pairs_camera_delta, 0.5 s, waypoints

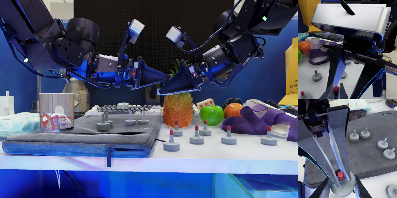R 36 -17 454, -84 46 28, 29 -4 96, 32. L 31 -45 454, 98 11 19, 20 -2 -98, 8. Camera 116, 0 -100 -3

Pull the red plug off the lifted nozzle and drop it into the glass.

R: position x=-3 y=+26 z=-1 rotation rx=-0.7 ry=+0.8 rz=+2.1 grip=-32 | L: position x=-21 y=-34 z=-3 rotation rx=+2.0 ry=-1.6 rz=+0.0 grip=-8
